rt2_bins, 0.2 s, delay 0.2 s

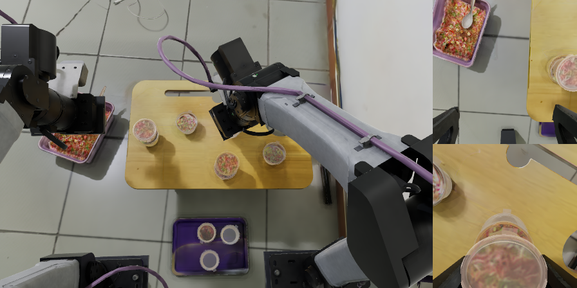R 320 -67 89, 22 11 -97, 45 -90 0, 52. L 295 234 159, 25 1 -97, 1 -100 -1, 75. Camera 58 -12 717, 31 -2 -95, -3 -100 1

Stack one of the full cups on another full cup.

0 137 154 138 130 124 137 118 128 128 128 128 128 128 41
